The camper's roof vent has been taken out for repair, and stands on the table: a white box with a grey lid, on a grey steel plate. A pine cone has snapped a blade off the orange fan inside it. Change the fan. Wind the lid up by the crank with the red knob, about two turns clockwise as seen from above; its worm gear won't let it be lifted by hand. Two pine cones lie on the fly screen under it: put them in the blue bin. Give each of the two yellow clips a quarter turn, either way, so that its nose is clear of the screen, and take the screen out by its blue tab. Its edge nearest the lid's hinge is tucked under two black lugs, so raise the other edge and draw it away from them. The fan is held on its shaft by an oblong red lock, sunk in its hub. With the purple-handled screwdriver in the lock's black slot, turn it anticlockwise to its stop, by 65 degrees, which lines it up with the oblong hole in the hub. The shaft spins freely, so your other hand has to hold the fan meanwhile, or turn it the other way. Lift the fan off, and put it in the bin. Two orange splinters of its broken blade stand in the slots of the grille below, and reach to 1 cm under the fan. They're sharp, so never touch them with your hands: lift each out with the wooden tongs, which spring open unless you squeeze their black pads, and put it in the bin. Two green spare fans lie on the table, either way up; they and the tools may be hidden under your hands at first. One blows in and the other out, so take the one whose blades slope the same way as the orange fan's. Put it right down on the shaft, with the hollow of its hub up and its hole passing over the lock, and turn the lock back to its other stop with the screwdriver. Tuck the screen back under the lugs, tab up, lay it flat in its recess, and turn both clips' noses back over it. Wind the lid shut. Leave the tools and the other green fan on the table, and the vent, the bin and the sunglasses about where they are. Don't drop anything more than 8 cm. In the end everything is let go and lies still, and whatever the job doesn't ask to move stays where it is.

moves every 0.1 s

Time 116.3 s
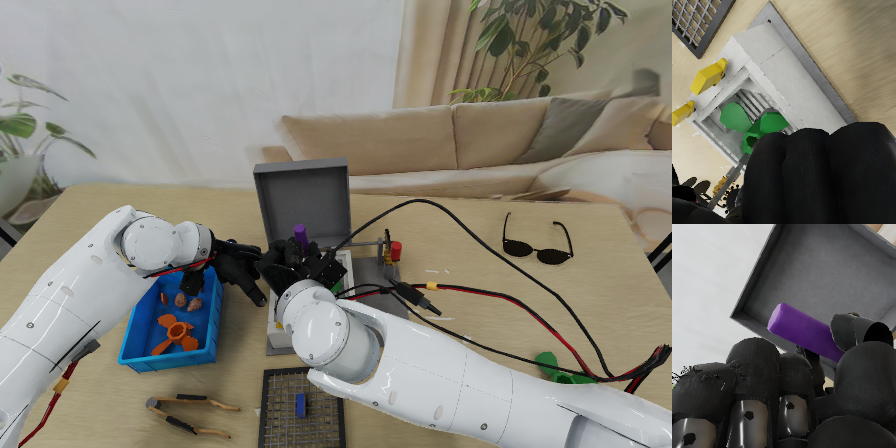C547 R476629357533537587592505462017e565609269 L456650346553562442531550581079e397594267

hold
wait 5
R527493501491507510490 L503494481508497508496
R526493501491507510490 L504493478510496509500
R541486504489511513490 L512488460514498513500
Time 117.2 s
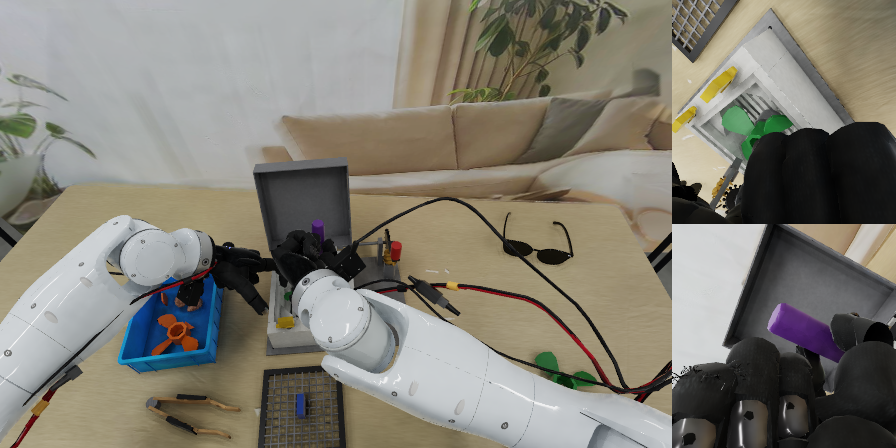C547 R485627356535550579588511454017e569610266 L456648341549573453521543588077e392594260

R551488500482513519490 L512488451518494519494
R566481505482517522490 L520487440520496520494
R562486505483516521490 L525498442518497517493
R559493504484515520490 L525508445515497515495
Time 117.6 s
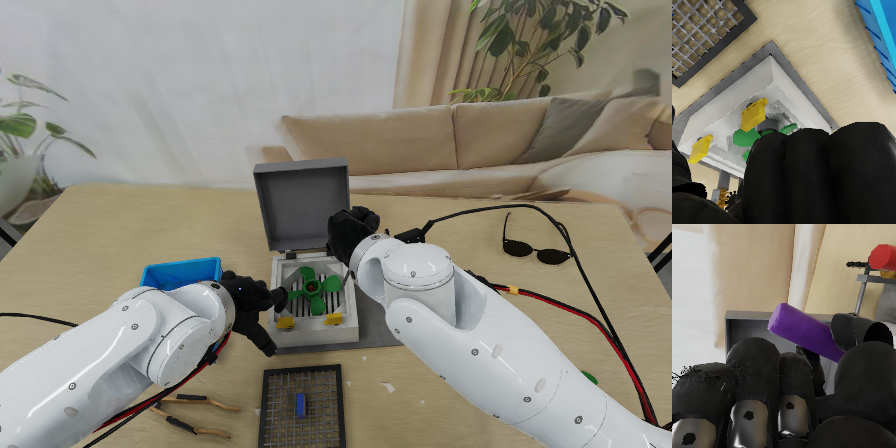C547 R507623356529578555572520433017e576612257 L460645323527595483502518598067e385594246

R558504503484515519490 L526523450511497513493
R558512503484515518490 L530533455508498510495
R558523504484515518490e516498483 L530543457507498509494
R559531504483515519490e517496485 L527548459506498509495
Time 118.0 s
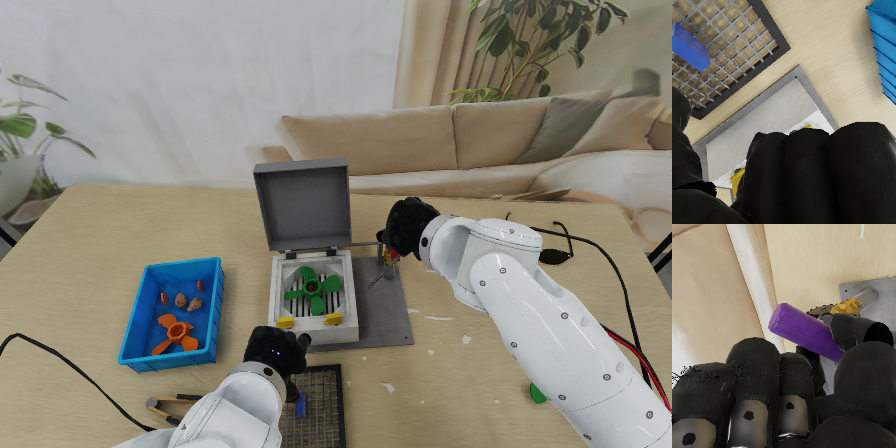C547 R529630357512595529551519416017e580613250 L471657308512599501495499600056e392602241

R561541504483515518490 L516533471501499506500
R559547503483515518490 L505515486e509508488
R556552502483514517490 Le503503490
R552552502484513516490 L500502498
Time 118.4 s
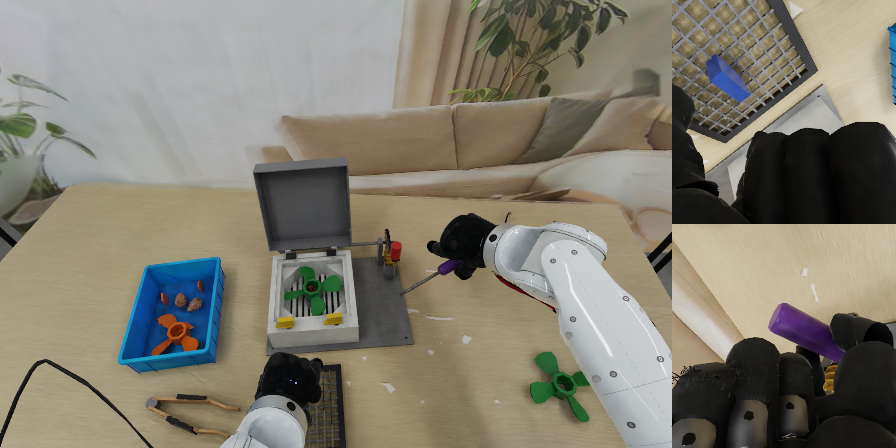C547 R548645357492599508533510406017e583612246 L473663303509600501495499600055e398607237

R551551502484513515490
R550550502485513515490
R536545503490509512490e505492514
R522542502493506507490e504492514 Le502502492
